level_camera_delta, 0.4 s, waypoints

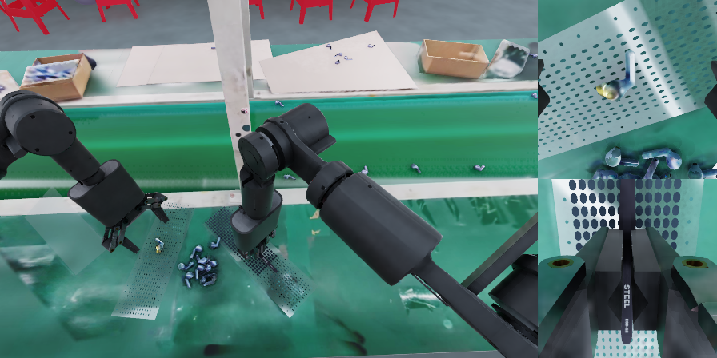R -32 578 217, -5 100 4, 71 1 71, 4. L -280 575 254, 16 98 -10, 56 0 83, 76. Base. Camera 613, -1 81 58, 100 1 0

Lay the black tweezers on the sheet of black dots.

R500504500500500500496 L500500500500500500502 B500500500
